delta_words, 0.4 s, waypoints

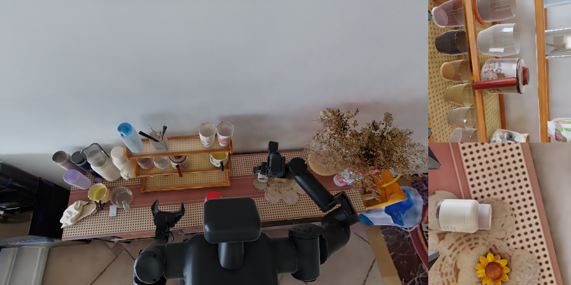R 281 1162 393, 0 99 11, 99 2 -16, 89. L -191 1081 237, 8 29 95, 100 2 -9, 107. Camera 1490, 1 90 44, 100 -1 0

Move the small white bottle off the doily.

R right 6 down 2 away 10 tipnear 3 cw 2 tipright 1 close 1
